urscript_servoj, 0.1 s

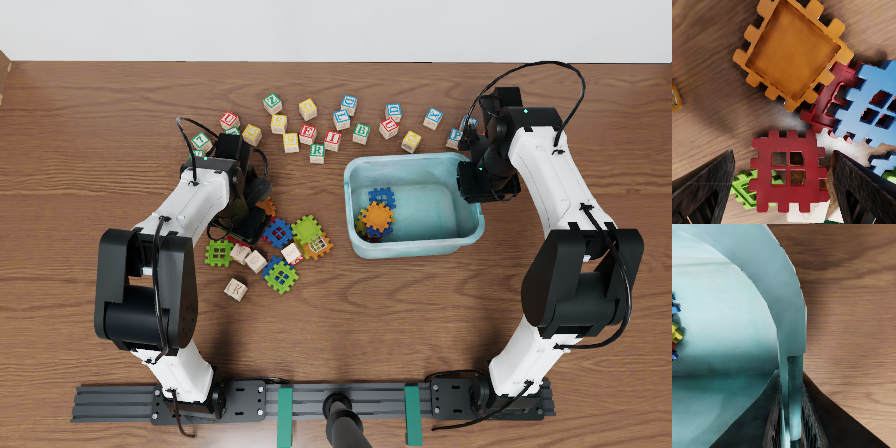R joints 1 112 91 -70 -1 -3, 363 -244 103, -2 1 -100, 6 -100 -1, 13. L joints -8 108 69 -51 0 19, 325 211 30, 0 0 -100, -44 -90 0, 69. Camera 20 37 893, 35 -2 -94, -1 -100 2
servoj([0.0230, 1.9552, 1.5894, -1.2280, -0.0216, -0.0562]) # right
rq_move(222) # right
servoj([-0.1446, 1.8827, 1.1974, -0.8889, -0.0013, 0.3375]) # left
rq_move(79) # left

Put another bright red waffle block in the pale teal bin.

rq_move(240) # right
servoj([-0.1519, 1.8822, 1.1654, -0.8722, 0.0020, 0.3394]) # left
rq_move(77) # left
